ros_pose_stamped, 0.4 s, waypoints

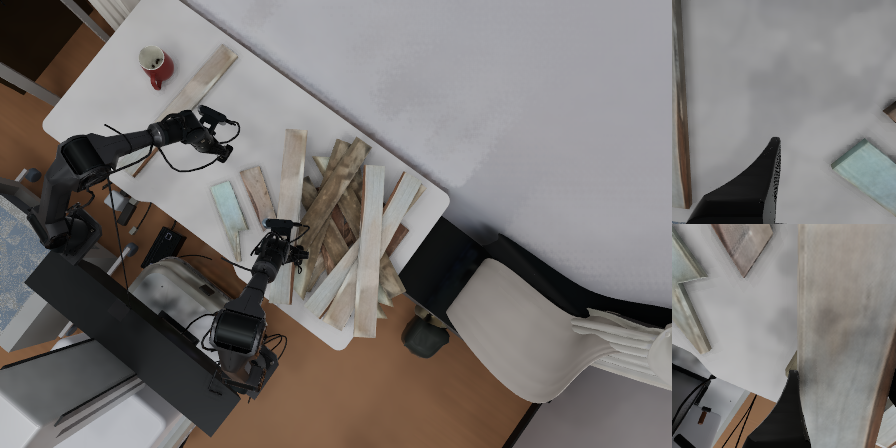R 286 -193 130, -3 -1 -100, 52 -85 -1, 65. L 406 170 107, -1 -1 -100, 17 -99 1, 94. Camera 356 -325 1443, 7 5 -100, 59 -81 0
right_pose: {position: {x: 0.2857, y: -0.1932, z: 0.1301}, orientation: {x: 0.963, y: 0.270, z: -0.015, w: 0.001}}
right_gripper: {position: 0.0648}
left_pose: {position: {x: 0.4063, y: 0.1696, z: 0.1075}, orientation: {x: 0.996, y: 0.084, z: -0.005, w: 0.004}}
left_gripper: {position: 0.0937}

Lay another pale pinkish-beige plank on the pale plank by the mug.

right_pose: {position: {x: 0.2528, y: -0.0743, z: 0.1392}, orientation: {x: 0.981, y: 0.192, z: -0.004, w: 0.000}}
right_gripper: {position: 0.0239}
left_pose: {position: {x: 0.3754, y: 0.0733, z: 0.1513}, orientation: {x: 0.991, y: 0.131, z: -0.010, w: 0.001}}
left_gripper: {position: 0.0947}
